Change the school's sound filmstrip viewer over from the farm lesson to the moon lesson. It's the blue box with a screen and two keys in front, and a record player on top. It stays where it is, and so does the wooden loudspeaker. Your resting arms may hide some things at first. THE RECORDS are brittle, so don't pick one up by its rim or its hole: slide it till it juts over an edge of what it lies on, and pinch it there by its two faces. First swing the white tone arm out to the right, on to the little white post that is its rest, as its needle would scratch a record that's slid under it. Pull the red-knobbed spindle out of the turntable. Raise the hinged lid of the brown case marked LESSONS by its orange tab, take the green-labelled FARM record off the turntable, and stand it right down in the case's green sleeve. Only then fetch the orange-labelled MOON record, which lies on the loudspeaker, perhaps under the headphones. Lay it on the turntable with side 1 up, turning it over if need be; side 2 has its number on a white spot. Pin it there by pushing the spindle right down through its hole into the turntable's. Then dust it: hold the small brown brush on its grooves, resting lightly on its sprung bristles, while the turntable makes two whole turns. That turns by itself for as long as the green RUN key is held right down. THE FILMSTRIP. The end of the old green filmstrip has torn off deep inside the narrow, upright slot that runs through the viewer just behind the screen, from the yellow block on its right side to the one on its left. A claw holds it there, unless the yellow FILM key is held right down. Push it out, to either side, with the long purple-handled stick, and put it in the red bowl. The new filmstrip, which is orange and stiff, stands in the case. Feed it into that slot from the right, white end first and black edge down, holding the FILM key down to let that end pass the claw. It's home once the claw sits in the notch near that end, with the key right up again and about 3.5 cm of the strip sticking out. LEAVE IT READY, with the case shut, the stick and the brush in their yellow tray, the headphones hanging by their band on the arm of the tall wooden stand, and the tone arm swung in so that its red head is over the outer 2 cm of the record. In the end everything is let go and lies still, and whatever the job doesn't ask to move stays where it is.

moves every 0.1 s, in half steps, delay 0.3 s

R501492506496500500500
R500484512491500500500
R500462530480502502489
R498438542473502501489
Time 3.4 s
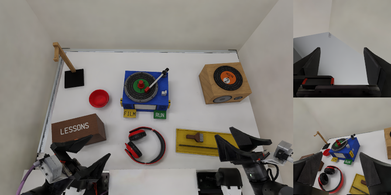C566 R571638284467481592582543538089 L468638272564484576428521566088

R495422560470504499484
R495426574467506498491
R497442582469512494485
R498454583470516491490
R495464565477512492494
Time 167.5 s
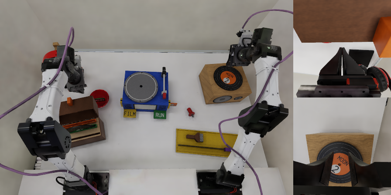C566 R613680382495581558600500508035 L428686342495596527403501478000

R475494550518496499500
R475494550518496499500
R474494549518496499500
R479496544516498500500
R479500537512498500500
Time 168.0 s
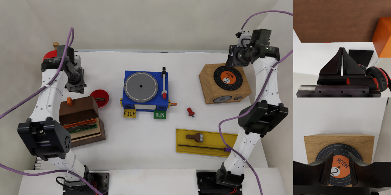C566 R613681383496581559600499508035 L428686342495596527403501478000

R483506528507498501500
R493510516
R502510508
R505502502
R504496500
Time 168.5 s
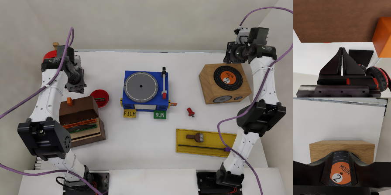C566 R610680388495576564600499509035 L428686342495596527403501478000

R503496498
R502496499
R502496499
R499496498
R499498498
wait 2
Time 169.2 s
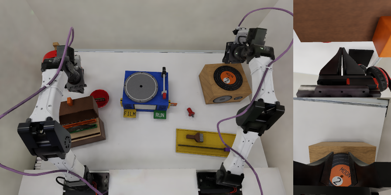C566 R610681389495576565600499509035 L428686342495596527403501478000

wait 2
R501504497 L501498493
R501506497 L502498487
R501514497 L505494472
R499520498 L509486458
R499528498 L513474449505500502500
R500524500 L515464448510500501500
R499514503 L517458449513500502500
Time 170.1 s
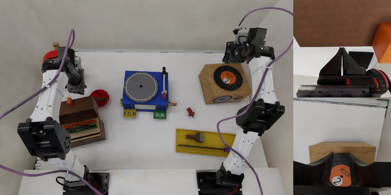C566 R610682389495576564600499509035 L428687340495597525403501478000

R500504504 L516458455513500502500
R500496504508500498500 L518464442508500502500
R502494503508500498500 L522472433504500503500
R500500500 L524480423502500503500
R501504497 L525484417499500503500
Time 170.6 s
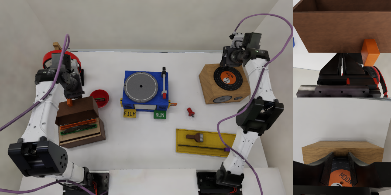C566 R610689389495578562600500509035 L429680333494593535403503477000

R500510496 L526492415499500503500
R500516496 L526498415499500503500
R499518494 L524508416499500503500
R499520494 L523514418498500501500
R500520491 L520520425498500501500
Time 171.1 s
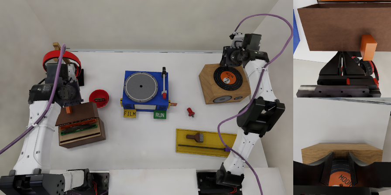C566 R610689390495576565600499509035 L432673323492589545403502477000

R501520490 L519526428497500502500
R501520486 L518532433495498503500
R500520484 L518538437492498502500
R498522480494500501500 L515542444492498502500
R499522478494500501500 L513544449491498500500
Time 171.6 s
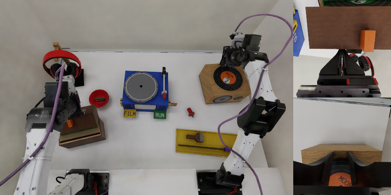C566 R610689390495575566600498509035 L434670311490583554402503478000

R500522475491500500500 L511544453491498500500
R500522470491500500500 L509542458490498503500
R499522466489500501500 L508542466490498503500
R501524461489500501500 L507540471490498503500
R501524456489500501500 L504536479490498503500
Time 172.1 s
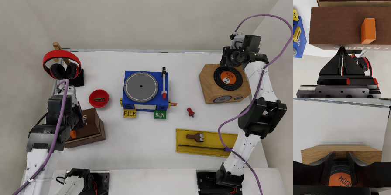C566 R610689390496574568600498509035 L437673303490581558402504478000

R502524451488500502500 L503532485490498503500
R502524446485500502500 L501526490490498503500
R504524445483498503500 L500522491492498502500
R506524444483498503500 L499520494492498502500
R505524443483500503500 L499520494492498502500
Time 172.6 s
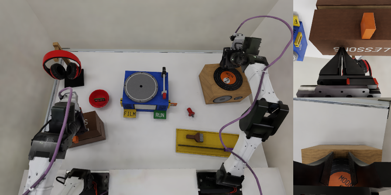C566 R610689389496572570600497509035 L438676300490580559402503478000

R505524440483500503500 L499522494490498503500
R506524437483500503500 L499522494492498502500
R507526439483500503500 L499518494492498502500
R509526438483500503500 L500514496494500501500
R509526438483500503500 L501508497
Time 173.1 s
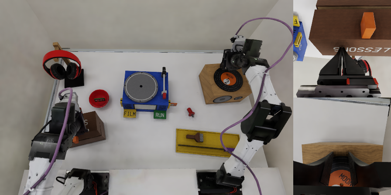C566 R610689386496572570600497509035 L438676299489580559402503478000

R508526436483500503500 L499506498
R508526436483500503500 L499506498
R506526437483500503500 L501506497
R507526439482500501500 L501504497
R508526441482500501500
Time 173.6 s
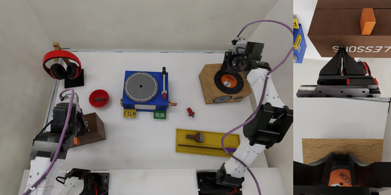C566 R610688382496571570600497509035 L438678299489581557403502478000

R507526443482500501500
R507526446482500501500
R506528449482500501500
R505528451482500501500
R506528453483500503500
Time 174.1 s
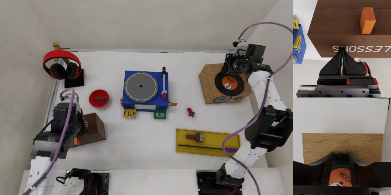C566 R611688379496571570600497509035 L438678299489581557403502478000

R506528453483500503500
R507528455483500503500
R506528458482500501500
R504528466482500501500
R501526472485500502500
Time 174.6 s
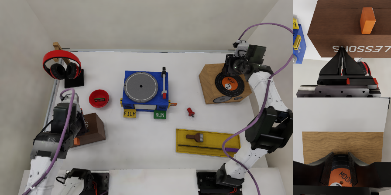C566 R611688378495571570600497509035 L438678299489581557403502478000

R499522478488500500500
R499520482491500500500
R499516487491500500500
R500514491494500501500
R499514494494500501500
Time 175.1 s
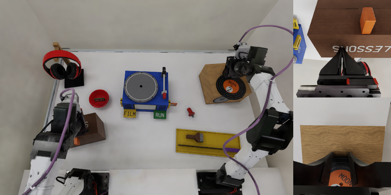C566 R611689375494574567599498510035 L438678299489581557403502478000

R499512494494500501500
R499514494494500501500
R499512494
R499512494
R499512494
R499512494
R499512494
R499512494
R499512494
R500512496 L499494498
R499512498 L499486498
R498512505 L501462497
R497512511 L500440496
R497512520 L502418492508508502500
R499510530 L504398495523514501500
R497510536 L506396490535524501500
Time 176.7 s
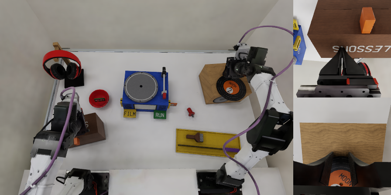C566 R611689374494575566599498510035 L438678298488583554403501478000

R496510543 L508398489542534502500
R496506546 L509412491539534501500
R494502551506502499500 L510424497535530501500
R495492553510502497500 L506440506528520501500
R494480556512502498500 L507448512522514499500
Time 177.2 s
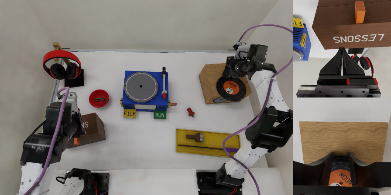C566 R611689374493578562599500511035 L438668295492580559401500487000

R499466556514502497500 L505452513520510498500
R499454556517502497500 L503452514520508498500
R498432547520502496500 L503452514520506498500
R499410539523502496500 L503452514520504498500
R504384523528504501500 L503456514520504498500
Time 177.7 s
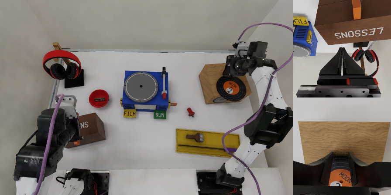C566 R611689374493582557599502510035 L439665293497577564400500495000

R508364514532508505500 L501468511515502498500
R519362497540518519500 L500482509509502500500
R532350484551530531500 L501492506
R538348474559538540500 L500498504
R537358475565540546500
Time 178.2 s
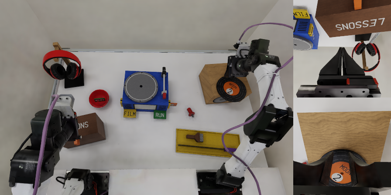C566 R612687368493587549600504507035 L439660295499572570400501497000

R525372488567538547500
R518386492567536547500
R510392490568534545500
R507390487570532544500
R503390485571530541500
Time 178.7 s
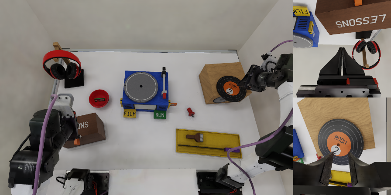C566 R620678348488581557593529479035 L439659295499570571400501498000

R503390485571528538500
R503396498575526541500
R505400509578524541500
R511414528581520547500
R517424539582518548500
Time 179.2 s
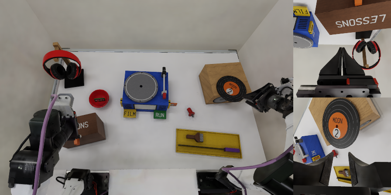C566 R620677331483568571569560460035 L439659295499571571400501498000

R519448535577512553500
R520464523574508555500
R517484514568502552500
R510508501562498550500
R505508502559494536500
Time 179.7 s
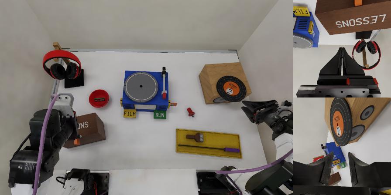C566 R620681326480545587529588462035 L439659295499571571400501498000

R500500504559490520500
R499490507558490506500
R499482510557488496500
R497472511554488486500
R498460513550488479500
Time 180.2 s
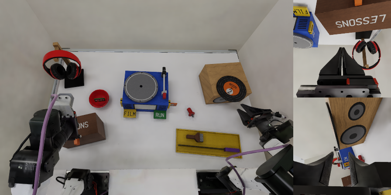C566 R622692326477529593498595470035 L439659295499571571400501498000

R500446512547490474500
R502432512544490469500
R502422512540490464500
R502428512536490466500
R501436511533490468500
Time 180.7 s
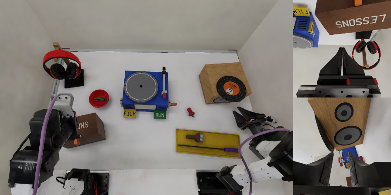C566 R621699326476519595487597478035 L439659295499571571400501498000

R501438511531490469500
R503442510529492470500
R503450510526494472500
R506454510524496473500
R508462510520498475500
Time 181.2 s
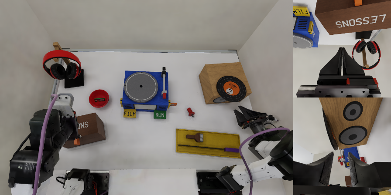C566 R621695326475513596490598484035 L439659295499571571400501498000

R507470508516500480500
R503478505512500484500
R502486503508500489500
R501490502505500493500
R503494501
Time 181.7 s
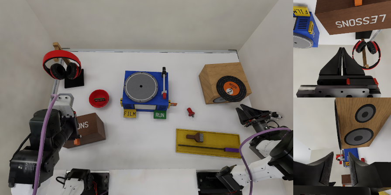C566 R621691327473508596498600491035 L439659295499571571400501498000

hold
hold
hold
hold
hold
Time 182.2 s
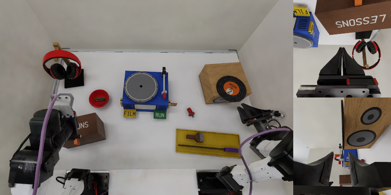C566 R622689327473506596502600495035 L439659295499571571400501498000

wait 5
R497504506
R494502510
R493502520
R489502529
R490504535
R495508537497506504500
R500510537497508506500
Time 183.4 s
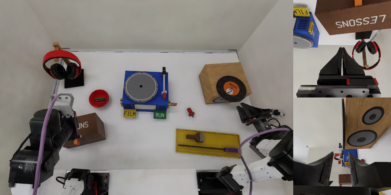C566 R620689329471506596503600495035 L439659295499571571400501498000

R504514532497508506500
R506518527495508507500
R506520524495508507500
R504516523495508507500
R502516524495508507500
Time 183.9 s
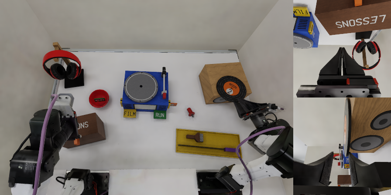C566 R618687334470505595506600497035 L439659295499571571400501498000

R503518521496506509500
R506520519496506509500
R509518516496506509500
R506514510497506506500
R507510508498506505500
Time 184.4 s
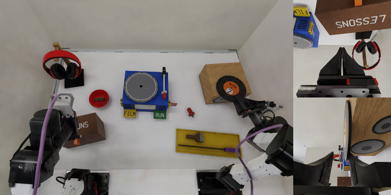C566 R617688337471505596506600496035 L439659295499571571400501498000

R506510506498506505500
R506510506498506505500
R506510506497506504500
R503510505497504504500
R502508503
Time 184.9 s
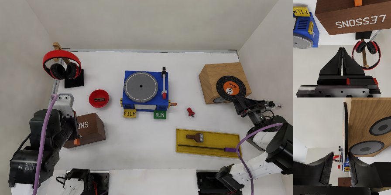C566 R617688338471505596504600496035 L439659295499571571400501498000

R501506502
hold
hold
R500498500500500500465
R499498498500500500465
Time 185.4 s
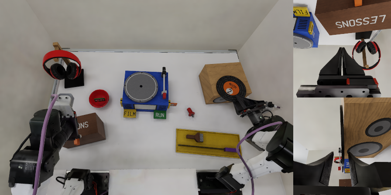C566 R618690339473506596502600494035 L439659295499571571400501498000

R499500498500500500479
hold
hold
hold
hold
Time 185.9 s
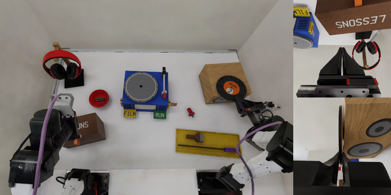C566 R618689339474506596502600495005 L439659295499571571400501498000

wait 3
R499498498
R499494498
R499478498
R499464498
R495442496
R495422496503500496496
R472408507505502481496
R451404518508504468496
R413408525510506444496
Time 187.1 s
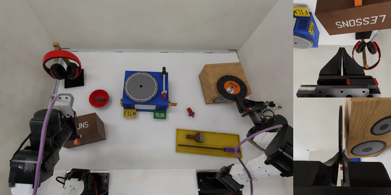C566 R617686338474507596501600493005 L439659295499571571400501498000

R393414530510510428496
R387430519511512414496
R392444512513516404496
R406466509515514395496
R414478509518512389496
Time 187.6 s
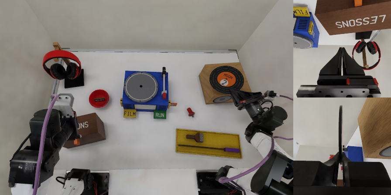C566 R599668341473507596525597500005 L439659295499571571400501498000

R421478505522506383496
R422470500527504380496
R428452490535500378496
R433438482542498378496
R439442488547498378496
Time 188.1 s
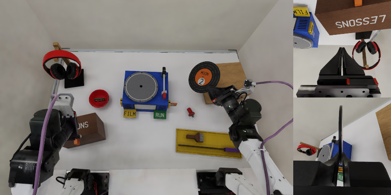C566 R571664340473515595575565512005 L439659295499571571400501498000

R443446497548500377496
R441458510548502377496
R438470521547504375496
R430472518548502377496
R422462509553500381496
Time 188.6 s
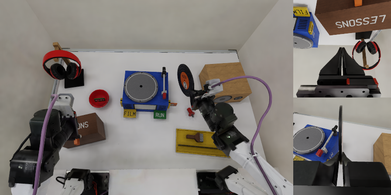C566 R550662334470516594595495531005 L439659295499571571400501498000

R415446495557500388496
R409440484560500394496
R405444486554504408496
R406452491549510420496
R408464499542518440496
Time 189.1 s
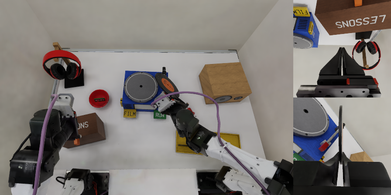C566 R530669331472520594556424533005 L439659295499571571400501498000

R410476502538522454496
R421486498532524466496
R434492496528522476496
R459494496522520486496
R476496497518516495496
